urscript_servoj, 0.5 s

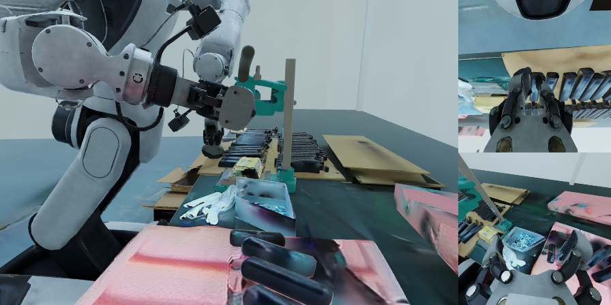R joints -120 -60 131 -105 -47 -48 16, 352 -441 216, 88 38 -28, 39 -92 -1, 120. L joints -6 -104 43 -87 79 -45 -10, 242 -60 39, 0 0 -100, 5 100 0, 8. Camera 390 -927 268, -12 96 -25, 99 12 0
servoj([-2.0877, -1.0463, 2.2894, -1.8355, -0.8163, -0.8316, 0.2737]) # right
rq_move(0) # right
servoj([-0.0977, -1.8157, 0.7485, -1.5126, 1.3806, -0.7919, -0.1723]) # left
rq_move(238) # left

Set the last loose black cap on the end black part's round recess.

servoj([-0.1469, -1.8145, 0.7699, -1.4968, 1.3691, -0.7632, -0.1169]) # left
rq_move(255) # left
